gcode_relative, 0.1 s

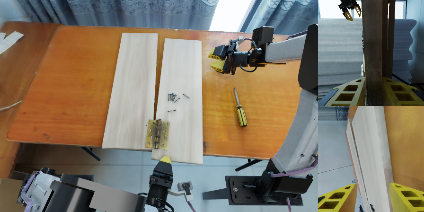R 473 -209 57, 35 83 -43, -18 -39 -90, 41. L 87 -22 8, 96 -25 -11, -11 3 -99, 19. Camera -32 -1 620, 46 1 -89, 1 -100 0

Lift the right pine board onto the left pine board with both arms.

T1 G91 G1 X0.0 Y0.0 Z0.0 A0.0 B0.0 C0.0 S39.8
T2 G91 G1 X0.2 Y0.4 Z0.0 A0.1 B-0.2 C-0.1 S0.0
